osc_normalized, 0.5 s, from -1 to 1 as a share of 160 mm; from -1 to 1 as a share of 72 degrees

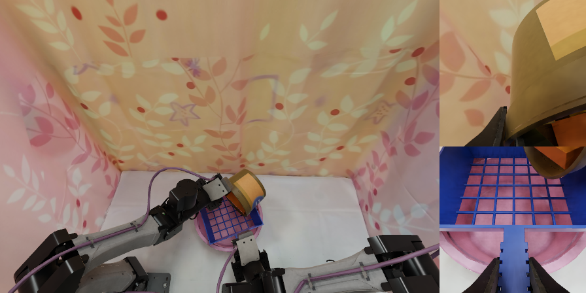R 101 -17 124, 78 26 -56, 34 -94 3, 20. L 279 38 208, 69 -66 -29, -71 -56 -43, 6. Camera -83 23 859, 62 4 -79, 2 -100 -3

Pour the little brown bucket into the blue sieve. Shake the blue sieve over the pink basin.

[0.003, -0.001, 0.009, 0.000, -0.006, 0.001, 1.00, -0.062, 0.089, 0.042, -0.163, -0.122, 0.006, 1.00]
